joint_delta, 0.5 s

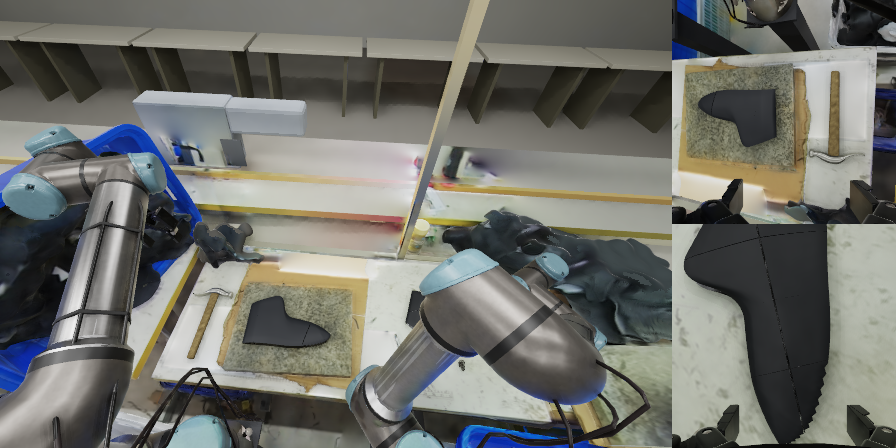R joints 36 -72 111 -122 -82 48, 434 -540 69, 4 17 -98, 98 -22 1, 87. L joints 108 -93 86 -77 -108 19, 399 417 391, 0 -33 -95, 0 95 -33, 87. Camera -47 -42 986, 68 3 -73, 6 -100 2

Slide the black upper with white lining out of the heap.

R503521525455501503501 L500500500500500500501
